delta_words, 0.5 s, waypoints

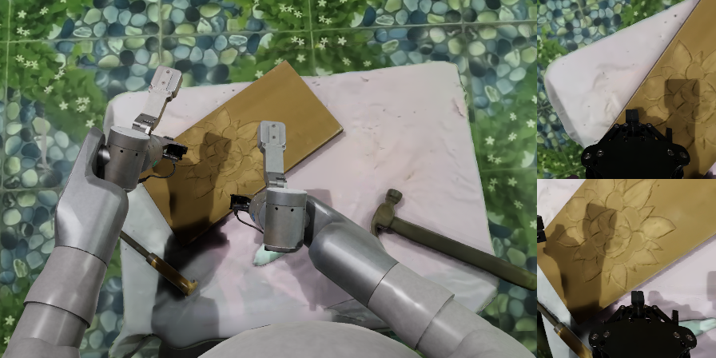R -33 1243 268, -22 92 32, 97 24 -2, 0. L -182 1242 374, 11 92 38, 95 1 -31, 0. Camera 1298, 0 97 24, 100 0 0

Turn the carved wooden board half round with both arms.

R right 117 down 2 away 107 tipaway 9 cw 2 tipright 5 L left 46 down 3 near 86 tipnear 10 cw 9 tipleft 4
